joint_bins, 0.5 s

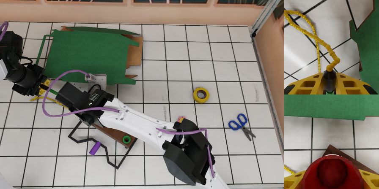R joints 60 131 115 -53 29 53, 345 93 100, 57 -1 -82, 0 -100 1, 49. L joints 3 110 88 -59 15 -58, 398 285 107, 17 -24 -95, 84 -46 27, 13. Camera 1 -4 859, 44 -5 -90, -3 -100 5

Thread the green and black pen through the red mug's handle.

128 127 127 130 127 126 101 128 128 128 128 128 128 0
